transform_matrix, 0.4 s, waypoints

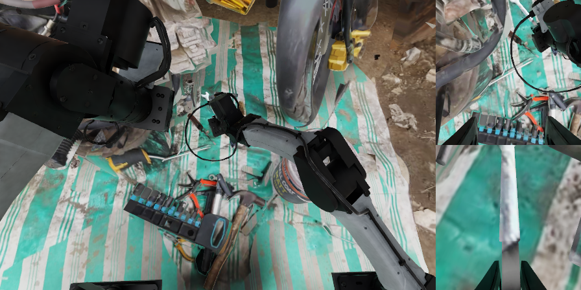R 528 53 14, 59 24 -78, 38 -92 1, 16. L 353 184 368, 43 -8 -90, -22 -98 -2, 53. Camera 133 76 715, 39 -2 -92, -3 -100 1
right matrix: 0.716 0.381 0.585 0.528 0.299 -0.925 0.236 0.053 0.631 0.006 -0.776 0.014; gripper: 0.016
left matrix: 0.874 -0.220 0.434 0.353 -0.207 -0.975 -0.078 0.184 0.440 -0.022 -0.898 0.368; gripper: 0.053

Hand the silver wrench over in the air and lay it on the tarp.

right matrix: 0.710 0.405 0.576 0.532 0.311 -0.914 0.260 0.052 0.632 -0.006 -0.775 0.007; gripper: 0.031
left matrix: 0.871 -0.229 0.435 0.354 -0.226 -0.972 -0.058 0.186 0.437 -0.048 -0.898 0.364; gripper: 0.054
